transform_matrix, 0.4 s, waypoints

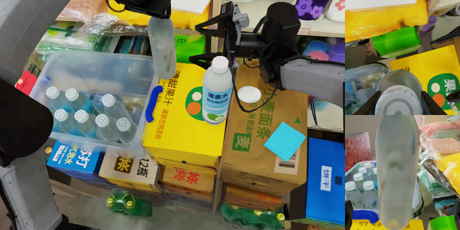R 485 95 138, -1 100 -1, 100 1 1, 98. L 481 178 231, 45 -12 -89, -25 -97 0, 38. Camera 63 30 590, 43 17 -89, 19 -98 -10
right matrix: -0.006 1.000 -0.014 0.485 0.011 0.014 1.000 0.095 1.000 0.006 -0.011 0.138; gripper: 0.098
left matrix: 0.857 -0.254 0.448 0.481 -0.225 -0.967 -0.118 0.178 0.463 0.000 -0.886 0.231; gripper: 0.038

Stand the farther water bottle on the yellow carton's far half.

right matrix: 0.004 1.000 0.014 0.490 0.004 -0.014 1.000 0.131 1.000 -0.004 -0.004 0.138
left matrix: 0.815 -0.284 0.505 0.487 -0.238 -0.959 -0.155 0.164 0.528 0.006 -0.849 0.257; gripper: 0.000
